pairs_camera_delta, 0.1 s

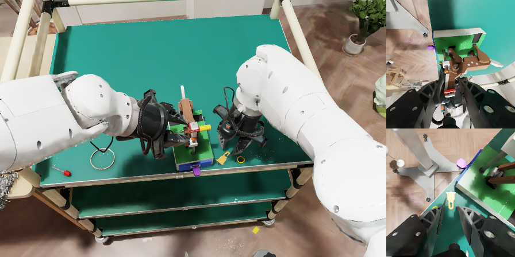R 91 56 793, -19 66 73, -75 -58 32, 33. L -17 2 677, 65 14 75, -20 -91 35, 33. Camera 746, 1 -51 -86

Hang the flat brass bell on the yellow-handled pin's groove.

R: position x=-5 y=+10 z=+4 rotation rx=-0.2 ry=-0.2 rz=-0.4 grip=-1 | L: position x=+0 y=+0 z=+0 grip=+1
